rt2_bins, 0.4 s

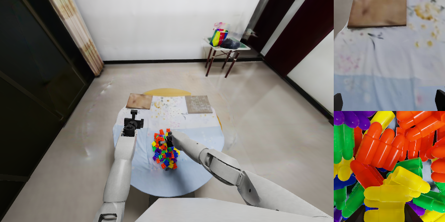R 512 41 60, 2 15 -99, 96 26 6, 37. L 604 302 349, 78 10 -62, 0 -99 -17, 89. Base. Camera 160 58 1066, 60 0 -80, 0 -100 0

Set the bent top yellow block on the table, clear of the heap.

0 130 131 146 129 128 129 163 128 128 128 128 128 128 3 128 128 128
